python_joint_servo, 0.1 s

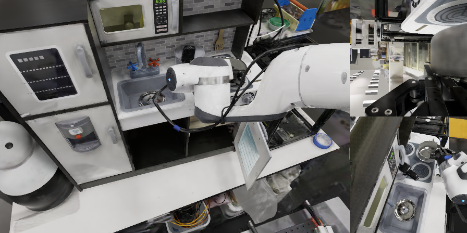R joints 28 17 -2 -105 -67 93 121, 621 32 618, 27 -90 -34, 96 28 0, 5. Camera 66 474 1151, 61 -19 -77, -30 -95 0
arm.servo_j([0.485, 0.291, -0.034, -1.835, -1.166, 1.625, 2.116])
arm.gripper.move(0.005)

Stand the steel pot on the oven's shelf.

arm.servo_j([0.485, 0.301, -0.033, -1.811, -1.157, 1.610, 2.100])
arm.gripper.move(0.000)
